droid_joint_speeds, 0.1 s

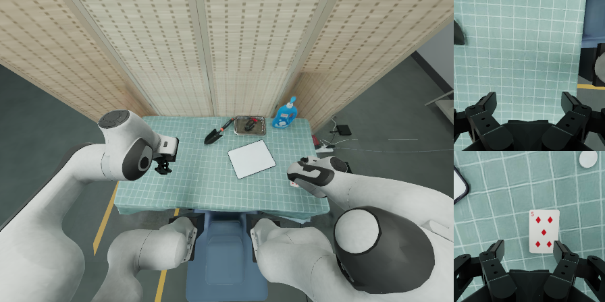R joints 18 -1 -51 -162 3 162 -68, 311 -452 76, 3 2 -100, -23 -97 -3, 66. L joints -1 -40 1 -153 0 112 45, 332 249 317, -1 -1 -100, -100 0 1, 85. Camera 152 -25 891, 38 2 -92, 2 -100 -1

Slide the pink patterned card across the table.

[-0.27, 0.45, 0.55, 0.10, 1.33, 0.16, -1.01, 0.23, 0.00, 0.00, 0.00, 0.00, 0.00, 0.00, 0.00, 0.00]
